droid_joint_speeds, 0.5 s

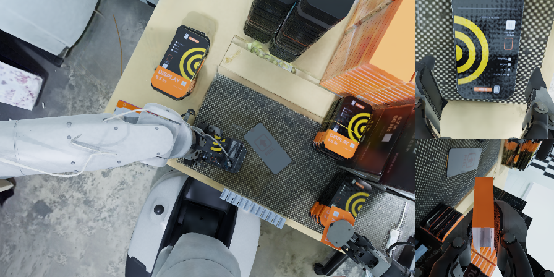R joints -58 16 7 -124 -148 31 -12, 216 -238 165, 36 80 -48, 0 52 85, 14. L joints 19 -42 12 -106 42 -25 -36, 297 96 54, -2 -42 -91, -100 6 -1, 90. Camera 337 107 708, -2 -1 -100, 30 -95 0

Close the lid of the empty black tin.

[0.00, 0.00, 0.00, 0.00, 0.00, 0.00, 0.00, 0.92, 0.02, 0.05, 0.01, -0.03, 0.05, 0.00, 0.05, 0.26]
